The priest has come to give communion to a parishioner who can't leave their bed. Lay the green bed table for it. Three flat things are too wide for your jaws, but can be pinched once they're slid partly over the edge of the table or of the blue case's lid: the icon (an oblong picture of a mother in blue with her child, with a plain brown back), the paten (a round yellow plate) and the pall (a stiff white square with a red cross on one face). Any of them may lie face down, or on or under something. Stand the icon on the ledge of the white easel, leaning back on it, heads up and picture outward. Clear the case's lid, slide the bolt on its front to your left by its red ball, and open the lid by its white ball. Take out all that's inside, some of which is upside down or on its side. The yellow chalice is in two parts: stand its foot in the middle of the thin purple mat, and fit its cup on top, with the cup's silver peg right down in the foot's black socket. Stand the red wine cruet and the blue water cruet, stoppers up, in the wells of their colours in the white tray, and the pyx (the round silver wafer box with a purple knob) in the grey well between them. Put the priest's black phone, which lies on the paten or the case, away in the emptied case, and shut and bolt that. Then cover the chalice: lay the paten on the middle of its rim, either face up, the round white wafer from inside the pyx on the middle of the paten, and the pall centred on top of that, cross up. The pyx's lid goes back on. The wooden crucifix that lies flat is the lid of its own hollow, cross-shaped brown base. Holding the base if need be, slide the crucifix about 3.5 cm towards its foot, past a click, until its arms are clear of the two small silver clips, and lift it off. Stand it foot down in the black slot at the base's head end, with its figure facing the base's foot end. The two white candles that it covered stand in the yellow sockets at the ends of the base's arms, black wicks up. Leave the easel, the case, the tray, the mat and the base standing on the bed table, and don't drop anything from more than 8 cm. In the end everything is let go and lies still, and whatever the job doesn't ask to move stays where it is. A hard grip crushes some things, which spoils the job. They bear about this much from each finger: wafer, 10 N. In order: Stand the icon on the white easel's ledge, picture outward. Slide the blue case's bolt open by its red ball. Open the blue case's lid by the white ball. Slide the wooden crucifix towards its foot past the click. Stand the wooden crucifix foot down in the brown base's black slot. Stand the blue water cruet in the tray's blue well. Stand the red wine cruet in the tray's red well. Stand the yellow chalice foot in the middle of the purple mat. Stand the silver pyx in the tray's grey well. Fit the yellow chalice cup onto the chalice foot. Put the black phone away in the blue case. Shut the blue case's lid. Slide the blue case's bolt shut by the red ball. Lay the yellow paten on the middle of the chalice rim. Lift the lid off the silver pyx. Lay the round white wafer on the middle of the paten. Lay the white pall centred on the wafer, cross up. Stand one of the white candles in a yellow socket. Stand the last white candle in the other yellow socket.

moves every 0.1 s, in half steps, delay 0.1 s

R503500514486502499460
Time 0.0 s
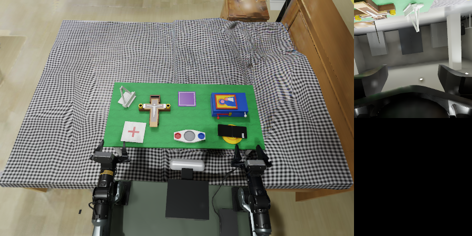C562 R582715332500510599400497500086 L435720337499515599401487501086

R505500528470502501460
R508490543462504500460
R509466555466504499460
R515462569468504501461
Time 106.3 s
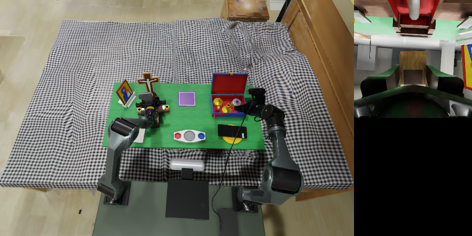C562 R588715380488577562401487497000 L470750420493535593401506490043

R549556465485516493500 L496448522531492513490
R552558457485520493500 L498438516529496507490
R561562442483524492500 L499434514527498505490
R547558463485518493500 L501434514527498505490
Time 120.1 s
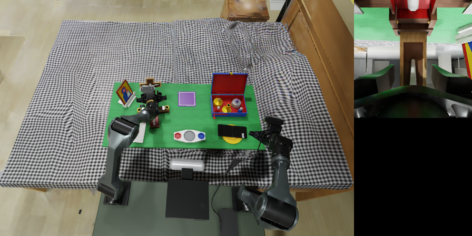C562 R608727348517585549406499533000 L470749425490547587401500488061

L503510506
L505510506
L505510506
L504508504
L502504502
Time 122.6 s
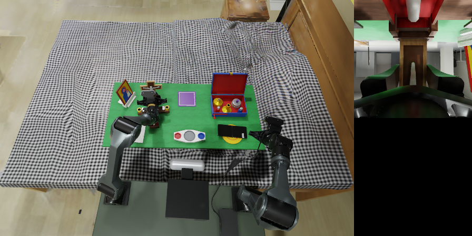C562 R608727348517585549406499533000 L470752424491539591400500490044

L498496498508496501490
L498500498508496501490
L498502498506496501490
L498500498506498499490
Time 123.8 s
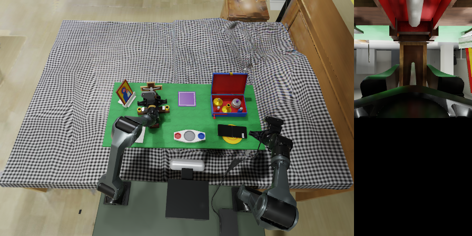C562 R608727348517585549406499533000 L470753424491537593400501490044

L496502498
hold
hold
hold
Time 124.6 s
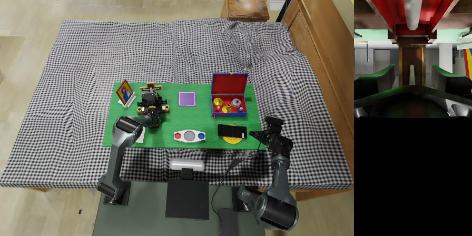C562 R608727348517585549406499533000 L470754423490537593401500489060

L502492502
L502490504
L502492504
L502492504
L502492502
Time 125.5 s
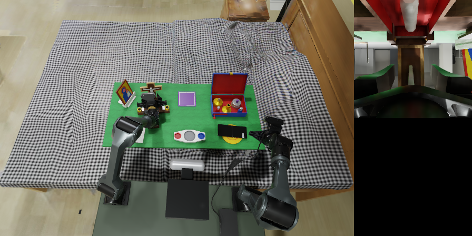C562 R608727348517585549406499533000 L470754422490536593401499490061

L506486479
L504488480
L502490480
L500492484
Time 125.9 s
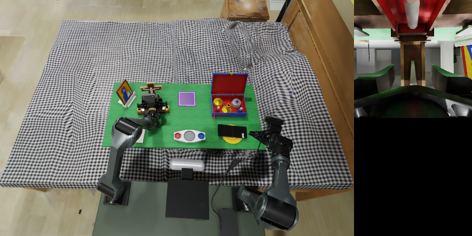C562 R608727348517585549406499533000 L471752419491536593400499491061

L499496490
L499498494
L497498494
L497500494
L497500494
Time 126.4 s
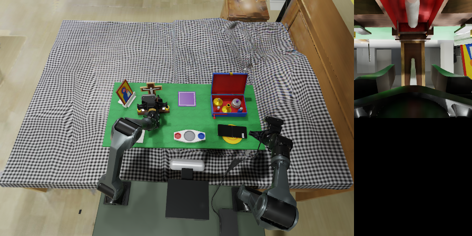C562 R608727348517585549406499533000 L471751418491535593400499491061

hold
hold
hold
hold
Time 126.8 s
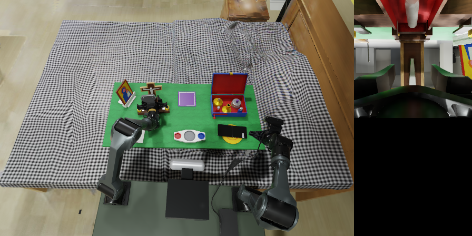C562 R608727348517585549406499533000 L471751418490536593401499490061

hold
R496508520498496500534 L484494481492502497500
R492514543496494500534 L466486463485504495500
R488520563494490501521 L451484449479506492500
R491522573496490500500 L442486443475508490500
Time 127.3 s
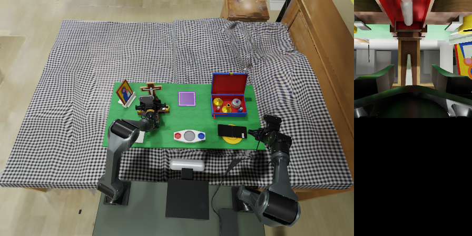C562 R607729351514587547405499531032 L468748414492539592400501490061

R492522577496490500500 L442490441475508490500
R492520577496490498500 L444494437473508489500
R490520579496488498500 L444496437473508489500
R490518579496486498500 L443498435471508489500
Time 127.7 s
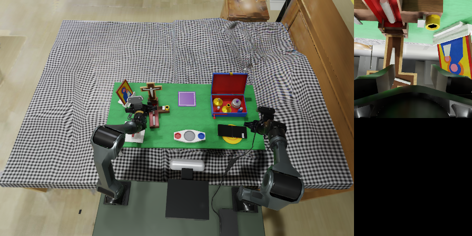C562 R605734363511589544403499524033 L458743404497549587401507493061

R493510555498490500500 L461508454477506492500
R493508555498490500500 L461510452475506494500
R490508559496488500500 L456510446473504495500
R485512570494486501500 L447508435469504493500
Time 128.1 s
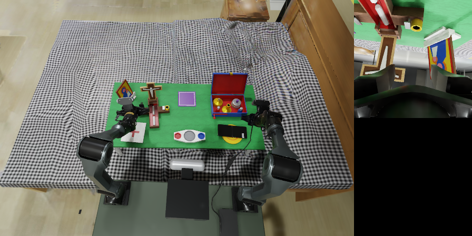C562 R605738374508591541402500519033 L450738396502556583401512494061

R486506546496488500500 L461516452475502494500
R486506546496488500500 L459518450474502497500
R487506552494488503500 L454516442472500499500
R484508566494486503500 L443512431468498499500
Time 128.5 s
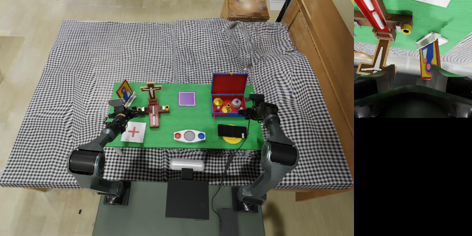C562 R603743384505592538401501512033 L443735388504562578401514494061

R486498546496490502500 L459518448472498499500
R484496544496492502500 L461520448470496499500
R485496552496492502500 L454520442468494501500
R482498564496490500500 L443514433466490501500
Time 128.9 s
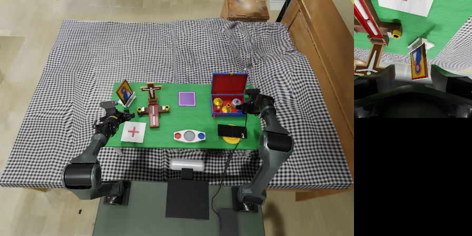C562 R601747394502594534400500506033 L435732380502569572401512491061

R484490542498492500500 L457516450472492501500
R490478517 L459514450474490501500
R496468498 L452512444472488501500
R498462496 L446510439470486503500
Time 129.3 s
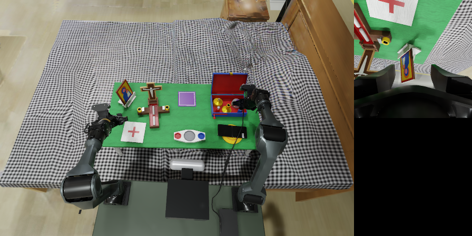C562 R600752401500595531400499503033 L427729371497575567401508486061

R497462494 L459516452472488501500
R497462494 L466518457474488499500
R498466496 L470520461476488498500
R500476498 L470520463478488498500
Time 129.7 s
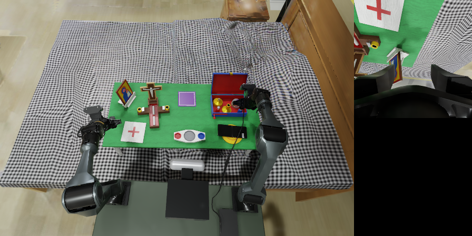C562 R599749401500595532400500502033 L420726364490578561402504480061

R500488498 L475522466478490498500
R500496498 L479524472480492496500
L484524475480492496500
L486526477481492496500
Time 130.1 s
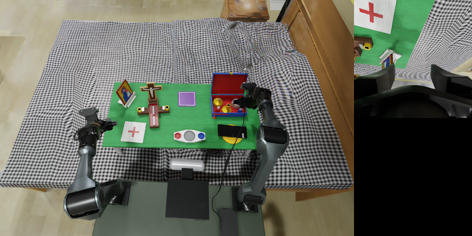C562 R599747401500594533400500502033 L416724360486580559403501475061

L486526479481494496500
L486526479481494496500
L486528479479494494500
L490530483479496494500
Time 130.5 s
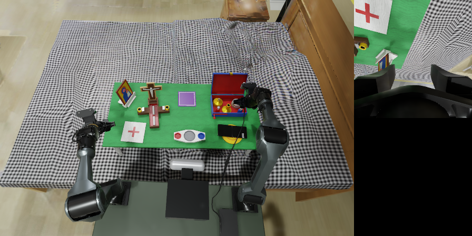C562 R599747401500594533400500502033 L414723358483580557404500472061

L495530488481496494500
L499530490483498494500
L501530492483498494500
L499532492483498494500
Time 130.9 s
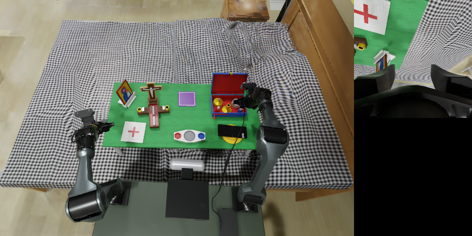C562 R599747401500595533400500502033 L413723357482581557404500471061

L499532492481498494500
L499530494483500494500
L500522496489500495500
L500514498494500499500
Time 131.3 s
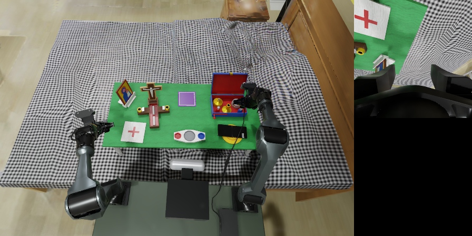C562 R599747401500595533400500502033 L413725356484584552405500470061

L504506500
L504504500
hold
hold
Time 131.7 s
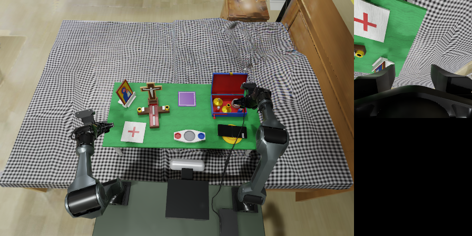C562 R599747401500595533400500502033 L413727356484585550405500470061

hold
R501518506
R501536510
R501534510
R501538510502500502500
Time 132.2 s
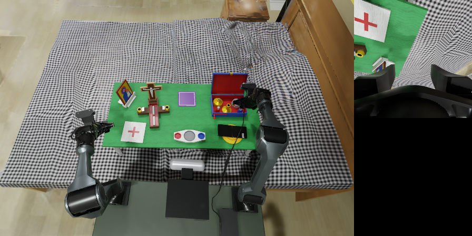C562 R599749401500595532400500502033 L413727356484585550405500470061

R499536512
R501526512
R503526510
R503524510
